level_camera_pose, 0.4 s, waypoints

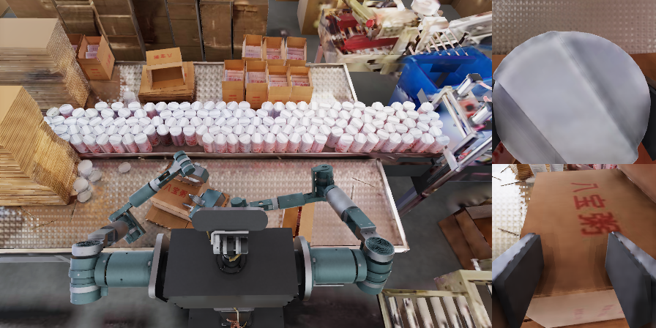R -228 1149 538, -80 41 44, 48 0 88, 40. L -213 1192 680, 9 98 20, 92 -1 -39, 62. Camera 1314, 2 84 54, 100 -2 0
R443787384420541544548500588040 L447798420509598520592499461062

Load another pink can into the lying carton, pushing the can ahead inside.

R443788384421543544549500587040 L446798416509598519592499461021
